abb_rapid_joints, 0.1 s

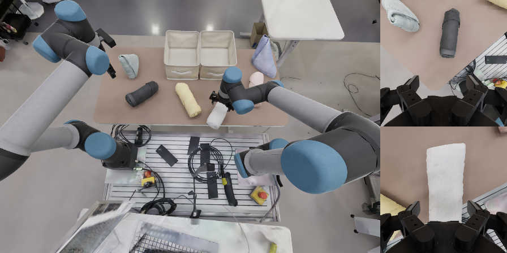R joints -159 -99 137 -128 -90 48, 273 -164 110, 0 0 -100, -47 -88 0, 85. L joints -205 -116 115 -89 -90 17, 335 399 319, -1 0 -100, -68 -74 1, 85. Camera -187 5 1000, 35 0 -94, 3 -100 1
T_ROB_R: MoveAbsJ [-159.5,-99.2,137.1,-127.9,-90.0,48.3], vmax, fine, tool0;
T_ROB_R: g_MoveTo 84.9;
T_ROB_L: MoveAbsJ [-204.9,-115.6,115.0,-88.9,-90.2,17.3], vmax, fine, tool0;
T_ROB_L: g_MoveTo 84.9;

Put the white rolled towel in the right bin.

T_ROB_R: MoveAbsJ [-159.4,-99.2,137.4,-127.9,-89.9,48.3], vmax, fine, tool0;
